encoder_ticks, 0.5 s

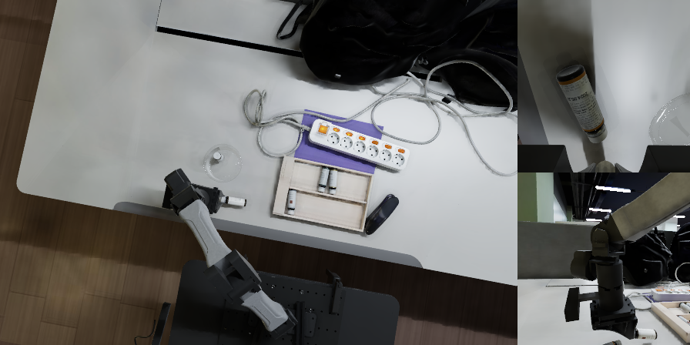R joints 46 132 101 -60 10 -42, 323 247 43, 12 -13 -98, 99 -4 13, 18. Camera 326 114 1508, 7 2 -100, 18 -98 -1
2568,3546,3198,1370,2163,1574,18

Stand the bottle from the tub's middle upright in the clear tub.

2498,3165,2843,1769,2099,1882,12
